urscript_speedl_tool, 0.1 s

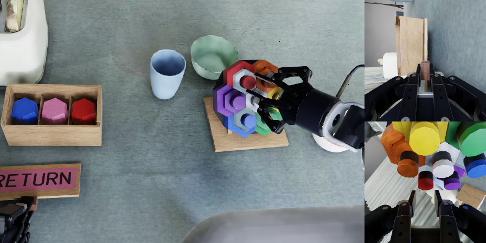R 237 685 544, -66 36 66, -39 59 -71, 33. L -180 800 314, 16 33 93, 5 94 -34, 17. Camera 845, 11 83 54, 99 -13 0

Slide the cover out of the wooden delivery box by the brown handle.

speedl(in_tool([0.042, 0.007, 0.069, -0.03, -0.01, 0.10]), a=5) # right
rq_move(162) # right
speedl(in_tool([-0.003, 0.002, -0.012, 0.00, 0.00, 0.00]), a=5) # left
rq_move(164) # left
